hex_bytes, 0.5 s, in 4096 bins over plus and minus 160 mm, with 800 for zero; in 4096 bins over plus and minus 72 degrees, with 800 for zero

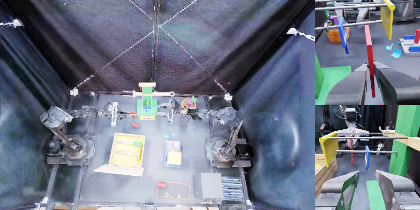R 49 1077 467, -99 10 10, 10 -2 100, 29. L -121 1069 428, 100 8 2, 2 0 -100, 4. Camera 1229, 5 91 42, 100 -5 0

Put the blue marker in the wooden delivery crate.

8067DD7F47FB7FE80181A80180B8067FB807802FFF
